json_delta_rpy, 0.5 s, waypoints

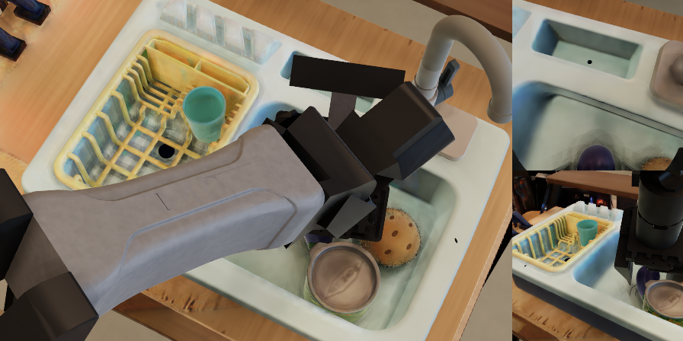R 325 -131 41, 45 17 -88, 32 -95 -2, 56. Camera 55 -202 791, 35 18 -92, 46 -89 0

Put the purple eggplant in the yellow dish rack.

{"arm": {"position": {"x": 2.4, "y": -0.7, "z": 2.3}, "rotation": {"roll": -0.1, "pitch": -0.4, "yaw": -0.1}}}
